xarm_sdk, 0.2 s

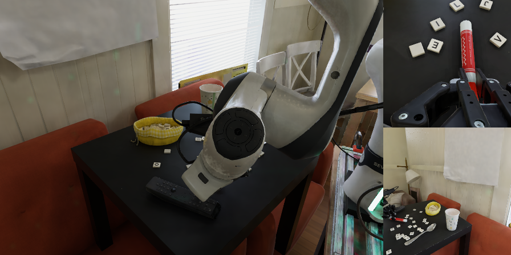R 368 167 19, 29 -59 -75, -90 -44 0, 16. Camera 184 660 447, 41 -77 -48, -88 -47 1
arm.set_servo_cartesian([367.8, 166.6, 18.5, -180.0, -41.4, -63.8])
arm.set_gripper_position(160)

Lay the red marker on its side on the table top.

arm.set_servo_cartesian([368.8, 165.0, 20.5, -180.2, -41.4, -63.9])
arm.set_gripper_position(0)
